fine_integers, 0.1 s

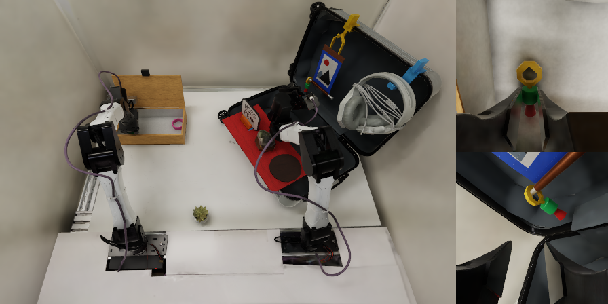R 567 -296 207, 75 -66 4, -39 -49 -78, 43. L 485 403 28, 39 8 -92, 9 -99 -5, 19. Camera -180 5 950, 52 -2 -86, -2 -100 2
56707,-29609,20659,-14477,15182,-21755,4320,48471,40270,2824,-30078,-1254,-6142,1923

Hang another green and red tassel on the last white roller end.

56706,-29610,20653,-14481,15181,-21755,4410,48688,40260,2935,-29985,-1189,-6214,0
